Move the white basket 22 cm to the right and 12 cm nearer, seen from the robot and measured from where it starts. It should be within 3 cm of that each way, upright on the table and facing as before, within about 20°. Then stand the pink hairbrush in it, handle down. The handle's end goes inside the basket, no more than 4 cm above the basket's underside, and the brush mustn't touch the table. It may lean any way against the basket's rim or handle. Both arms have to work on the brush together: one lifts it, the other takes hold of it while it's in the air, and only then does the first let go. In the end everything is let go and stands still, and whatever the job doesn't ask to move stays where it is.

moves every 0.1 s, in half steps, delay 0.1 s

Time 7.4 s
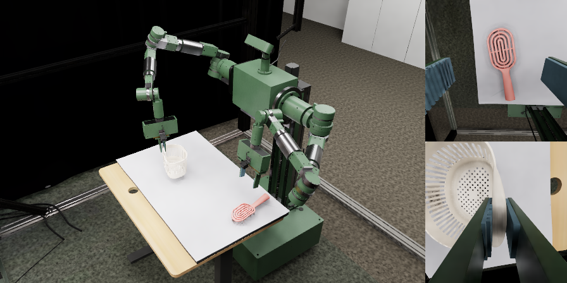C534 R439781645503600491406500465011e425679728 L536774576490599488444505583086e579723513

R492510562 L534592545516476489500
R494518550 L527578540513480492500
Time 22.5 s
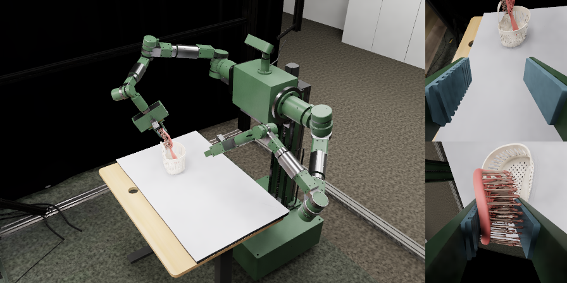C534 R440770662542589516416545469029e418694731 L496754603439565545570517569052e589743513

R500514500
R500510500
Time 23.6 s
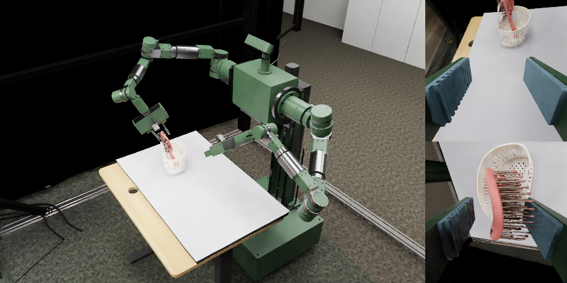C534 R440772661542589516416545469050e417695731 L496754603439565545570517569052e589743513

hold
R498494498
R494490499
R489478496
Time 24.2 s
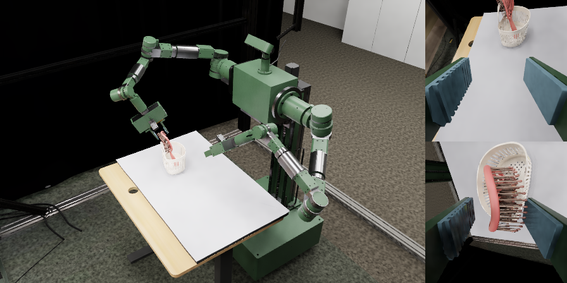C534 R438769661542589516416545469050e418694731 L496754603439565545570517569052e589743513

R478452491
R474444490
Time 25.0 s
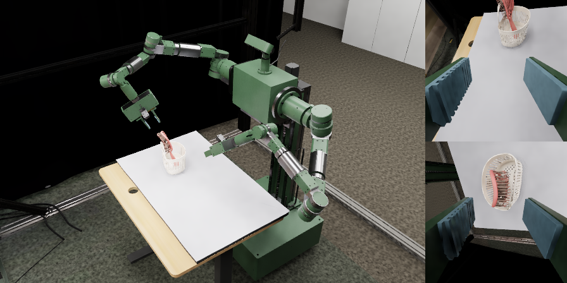C534 R430753658542589516416545470050e421688726 L496754603439565545570517569052e589743513

hold
hold
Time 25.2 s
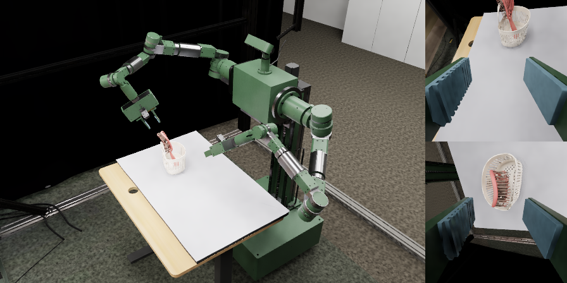C534 R430753658542589516416545470050e421688726 L496754603439565545570517569052e589743513

hold
hold
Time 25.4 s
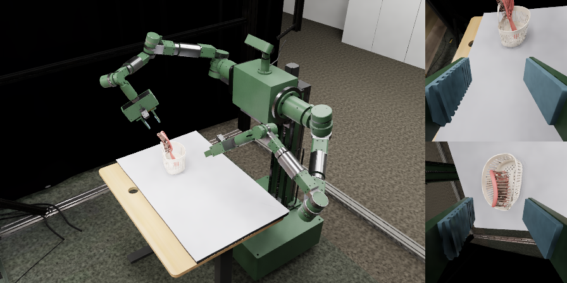C534 R430753658542589516416545470050e421688726 L496754603439565545570517569052e589743513

hold
hold
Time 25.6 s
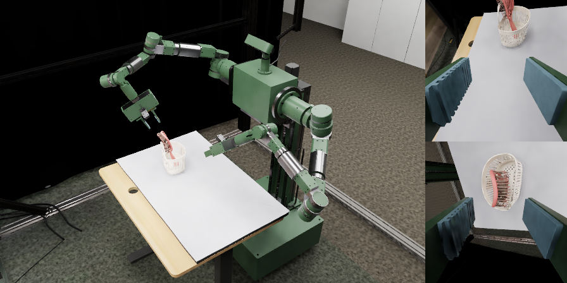C534 R430753658542589516416545470050e421688726 L496754603439565545570517569052e589743513

hold
hold
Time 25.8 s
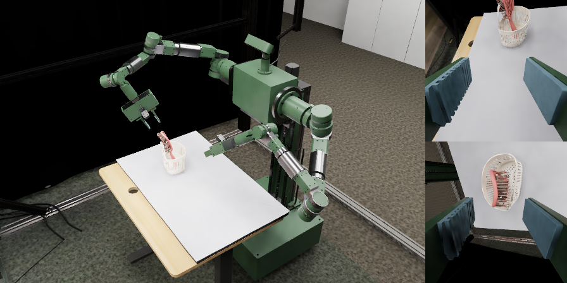C534 R430753658542589516416545470050e421688726 L496754603439565545570517569052e589743513

hold
hold
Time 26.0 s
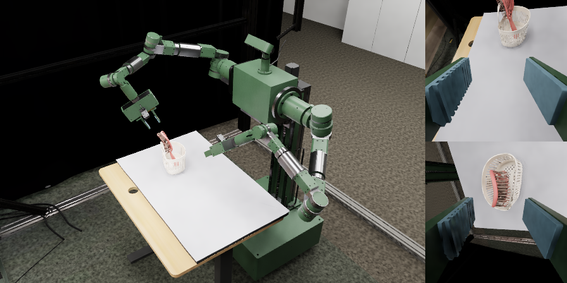C534 R430753658542589516416545470050e421688726 L496754603439565545570517569052e589743513

hold
hold
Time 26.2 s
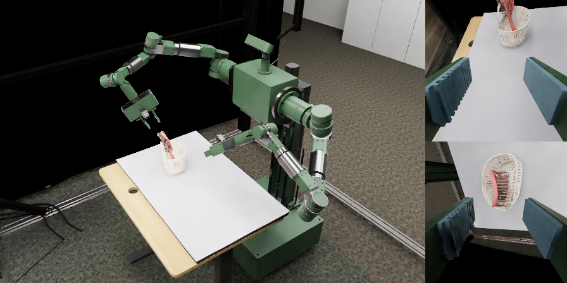C534 R430753658542589516416545470050e421688726 L496754603439565545570517569052e589743513

done
